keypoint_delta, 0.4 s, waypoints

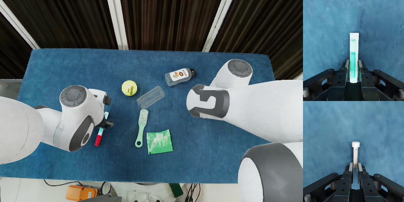R 252 846 303, -1 100 0, -91 -1 41, 8. L -199 843 216, 1 100 1, 98 -1 -22, 14. Camera 873, 1 93 36, 100 -1 0

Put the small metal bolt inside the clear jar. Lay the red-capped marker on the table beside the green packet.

R470447496496499511507499490 L438453499484500503511499497
